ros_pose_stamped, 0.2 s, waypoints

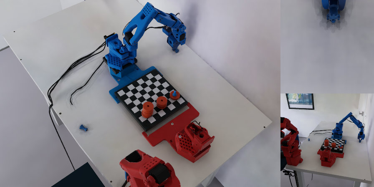R 37 243 14, 1 4 -100, -10 -99 -4, 5. Camera 630 -405 931, -45 35 -82, 60 80 1
pose: {position: {x: 0.0367, y: 0.2425, z: 0.0137}, orientation: {x: -0.998, y: 0.052, z: -0.003, w: 0.019}}
gripper: {position: 0.0048}

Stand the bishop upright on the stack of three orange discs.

pose: {position: {x: 0.0371, y: 0.2418, z: 0.0272}, orientation: {x: -0.998, y: 0.052, z: -0.004, w: 0.031}}
gripper: {position: 0.0000}
